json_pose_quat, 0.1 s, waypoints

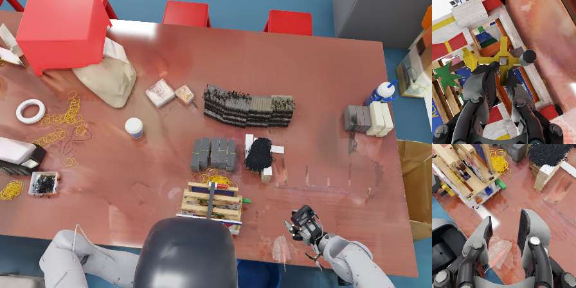R 355 -295 251, 58 61 -53, 71 -70 -3, 34. L 304 7 64, 66 -68 -31, 2 43 -90, 8. Camera 58 -50 1396, 44 2 -90, 8 -100 1
{"right": {"position": [0.355, -0.295, 0.251], "rotation": [0.199, -0.810, -0.330, -0.442], "gripper": 0.034}, "left": {"position": [0.304, 0.007, 0.064], "rotation": [0.306, -0.182, 0.789, -0.502], "gripper": 0.008}}

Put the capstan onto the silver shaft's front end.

{"right": {"position": [0.355, -0.295, 0.252], "rotation": [0.201, -0.809, -0.330, -0.442], "gripper": 0.036}, "left": {"rotation": [0.312, -0.183, 0.788, -0.498], "gripper": 0.000}}
